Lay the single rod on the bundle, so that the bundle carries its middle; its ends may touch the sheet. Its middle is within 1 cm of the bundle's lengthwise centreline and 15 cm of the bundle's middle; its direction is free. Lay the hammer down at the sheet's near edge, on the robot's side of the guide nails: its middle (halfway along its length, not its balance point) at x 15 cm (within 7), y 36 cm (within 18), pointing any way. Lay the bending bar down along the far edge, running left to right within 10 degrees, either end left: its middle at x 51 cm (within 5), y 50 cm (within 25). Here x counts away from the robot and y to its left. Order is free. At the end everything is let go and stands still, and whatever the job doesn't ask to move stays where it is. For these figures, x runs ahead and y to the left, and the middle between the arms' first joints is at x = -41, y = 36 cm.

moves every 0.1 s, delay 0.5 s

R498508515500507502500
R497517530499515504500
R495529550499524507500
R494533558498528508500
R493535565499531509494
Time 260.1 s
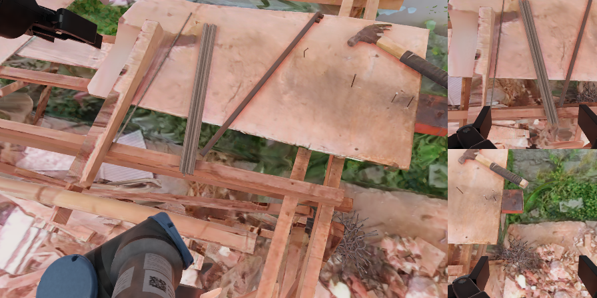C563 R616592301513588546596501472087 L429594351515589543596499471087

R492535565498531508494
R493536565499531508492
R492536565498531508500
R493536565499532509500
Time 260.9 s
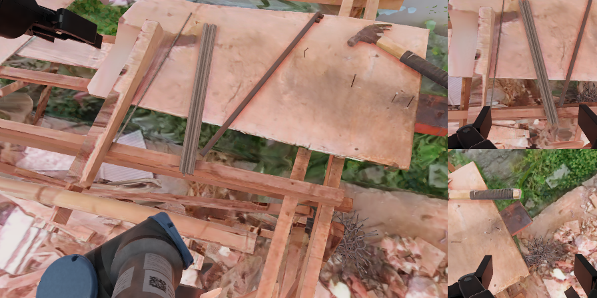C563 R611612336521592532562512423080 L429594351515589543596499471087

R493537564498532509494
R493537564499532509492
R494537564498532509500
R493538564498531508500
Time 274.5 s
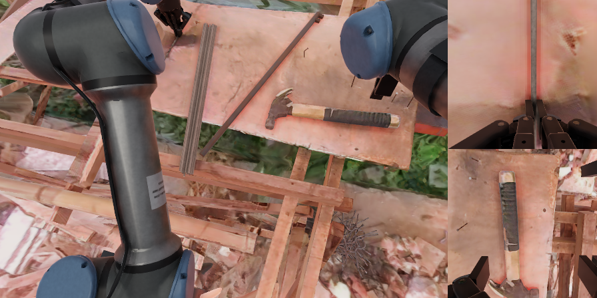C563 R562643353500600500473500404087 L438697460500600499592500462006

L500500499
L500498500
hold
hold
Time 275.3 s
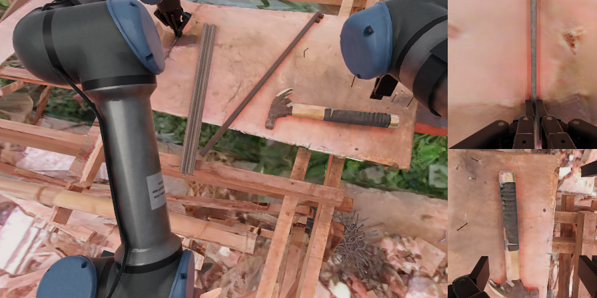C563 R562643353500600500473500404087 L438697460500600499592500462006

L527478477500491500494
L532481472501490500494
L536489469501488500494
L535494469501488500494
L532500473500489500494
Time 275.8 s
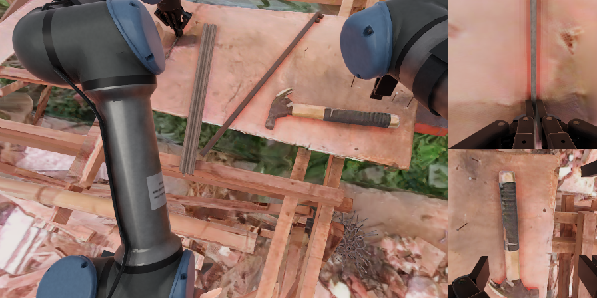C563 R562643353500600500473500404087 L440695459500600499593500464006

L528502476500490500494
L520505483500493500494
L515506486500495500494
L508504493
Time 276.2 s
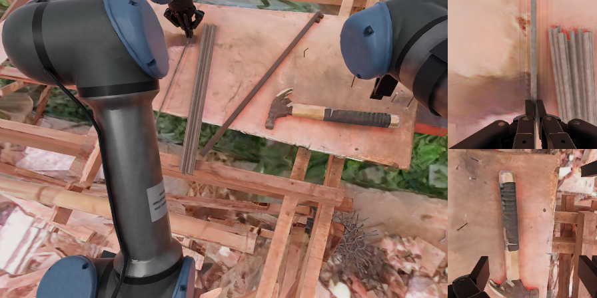C563 R562643353500600500473500404087 L451690450500600500597500476005

L503501497
hold
hold
hold
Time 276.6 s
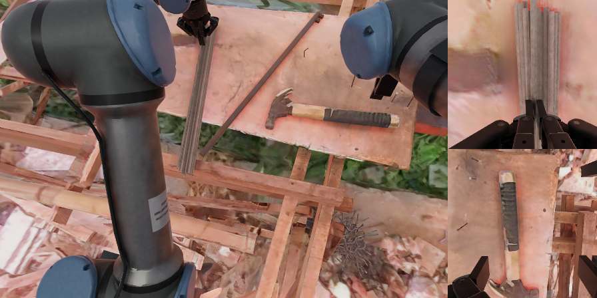C563 R562643353500600500473500404087 L461691442500600499599500487005

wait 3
L500499500500500500514
L500499500500500500509
L500485500500500500513
L501472500
L511457492501503500510
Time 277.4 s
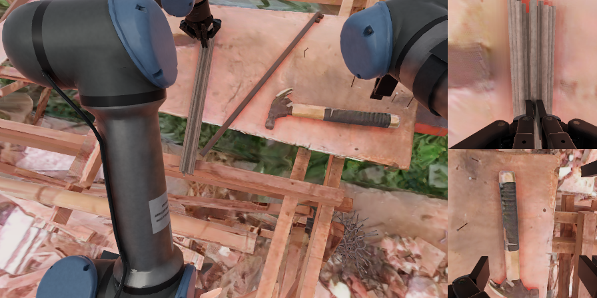C563 R562643353500600500473500404087 L462692441500600499599500488005

L522454485501507500507
L539467471500513500511
L548484465500516500500
L555497459500518500507
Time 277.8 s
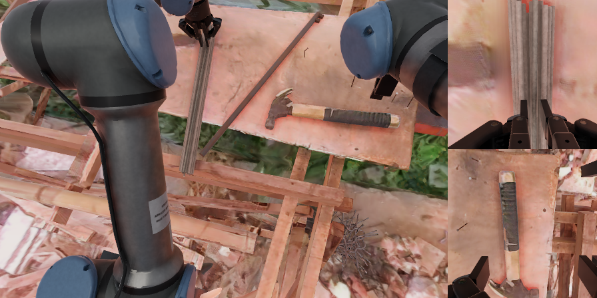C563 R562643353500600500473500404087 L462689441500600499599500488017

L555498460500518500500
L555498460500518500507
L555498459500518500500
L553500460500517499507
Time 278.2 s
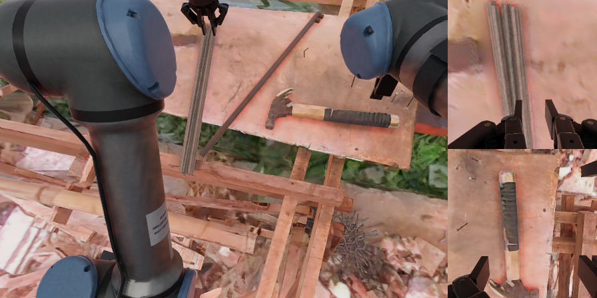C563 R562643353500600500473500404087 L471676434500600500598500478027

L551503462500517500500
L538516472500513500505
L528527480500509500500
L512535491500504500500
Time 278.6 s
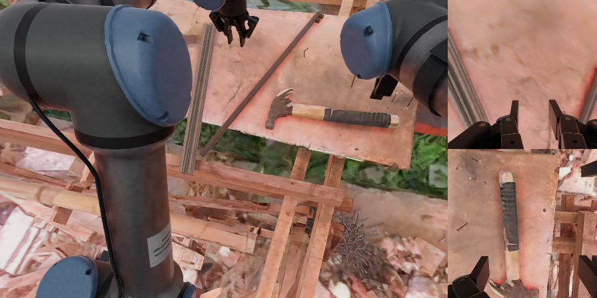C563 R562643353500600500473500404087 L492675421500600500590500457035

L506536495
L500523499
L500512499
L500503499
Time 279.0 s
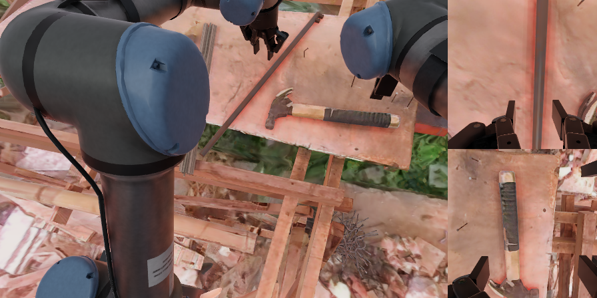C563 R562643353500600500473500404087 L508677409500600500581500441041

L500503499
L500502499
hold
hold
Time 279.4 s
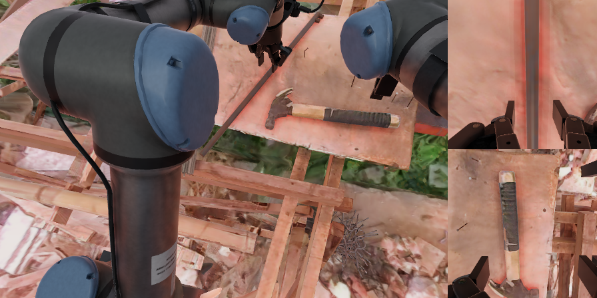C563 R562643353500600500473500404087 L511687408500600501579500439041

hold
L500511500
L501522500
L501525500
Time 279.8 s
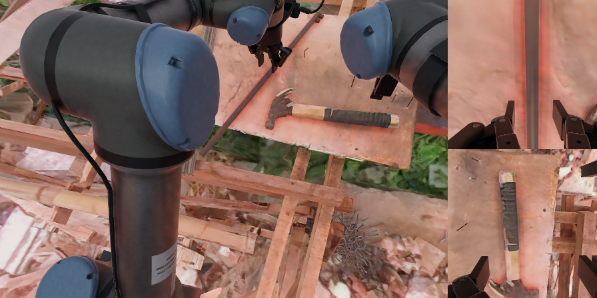C563 R562643353500600500473500404087 L511687408500600500579500439041

L501519500
L500510500499500500460
L500504500499500500460
L500500500500500500460
L500500501501500500474
L500500501501500500483
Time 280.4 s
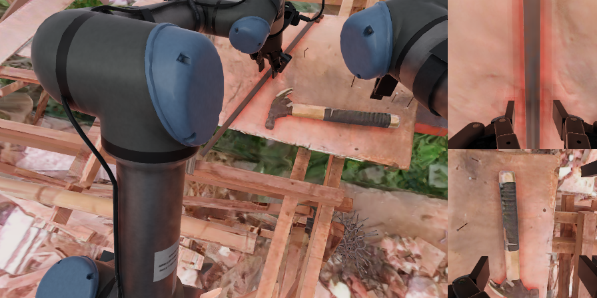C563 R562643353500600500473500404087 L511694408500600500579500439041

L500500501500500500482
L500496500500500500482
L500492500
L500474500
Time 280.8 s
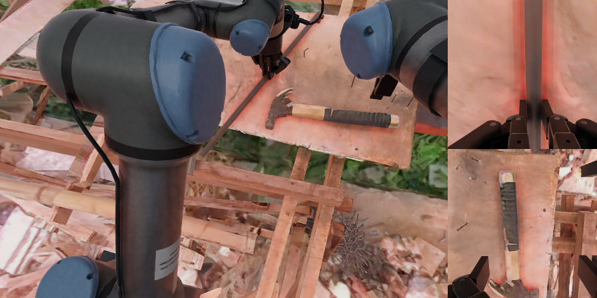C563 R562643353500600500473500404087 L511696407500600499579500438017

L500456502
L501443503
L501445503
L501464502
L500482502
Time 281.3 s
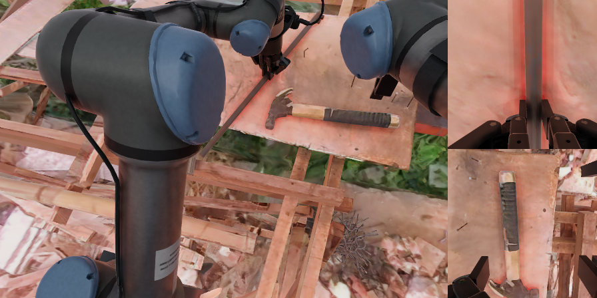C563 R562643353500600500473500404087 L511695407500600499579500438017

L500496501
L500495502
L500495502
L500495502
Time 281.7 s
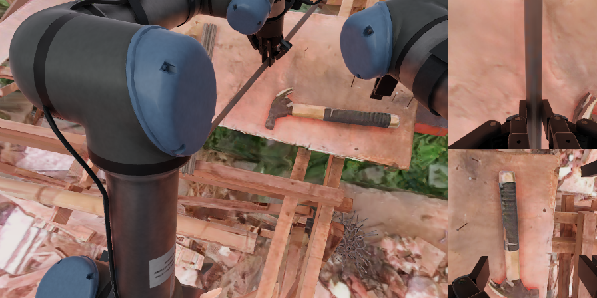C563 R562643353500600500473500404087 L511679407500600499579500438017

L500496502
L500498501
L500498501
hold
hold
